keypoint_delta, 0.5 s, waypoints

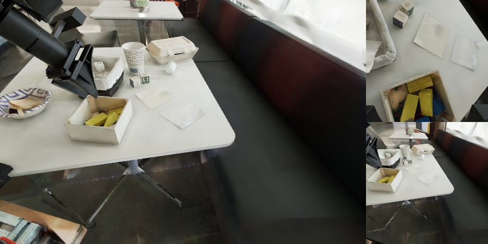R -231 272 382, 48 81 35, 86 -34 -39, 43. Camera 391, 3 68 73, 100 -5 0

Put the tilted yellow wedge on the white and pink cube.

R526555519505497501497501503
